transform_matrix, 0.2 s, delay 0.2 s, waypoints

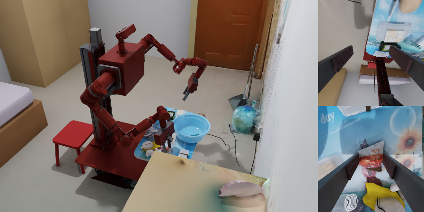R 375 -189 15, 17 -3 -99, -23 -97 -1, 47. L 349 288 140, -41 -9 -91, 24 -97 -1, 80. Camera 784 -1473 1279, -28 78 -56, 94 34 0
right matrix: 0.958 -0.232 0.166 0.375 -0.230 -0.973 -0.032 -0.189 0.169 -0.007 -0.986 0.015; gripper: 0.047
left matrix: 0.880 0.238 -0.412 0.349 0.218 -0.971 -0.095 0.288 -0.422 -0.007 -0.906 0.140; gripper: 0.080

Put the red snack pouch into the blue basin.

right matrix: 0.956 -0.241 0.168 0.375 -0.238 -0.971 -0.036 -0.189 0.171 -0.006 -0.985 0.025; gripper: 0.029
left matrix: 0.878 0.235 -0.416 0.348 0.214 -0.972 -0.096 0.285 -0.427 -0.005 -0.904 0.138; gripper: 0.079
